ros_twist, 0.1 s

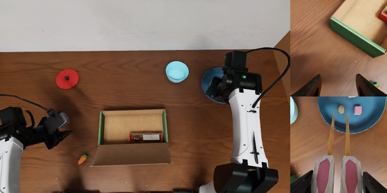R 386 -332 226, 30 -16 -94, -47 -88 0, 53. L 273 261 161, 38 -52 -76, -80 -59 1, 39. Camera 78 -32 896, 41 -2 -91, -2 -100 1

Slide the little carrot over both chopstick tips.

right_twist: {linear: {x: 0.000, y: 0.000, z: 0.000}, angular: {x: 0.00, y: 0.00, z: 0.00}}
right_gripper: {position: 0.053}
left_twist: {linear: {x: 0.000, y: 0.000, z: 0.000}, angular: {x: 0.00, y: 0.00, z: 0.00}}
left_gripper: {position: 0.040}
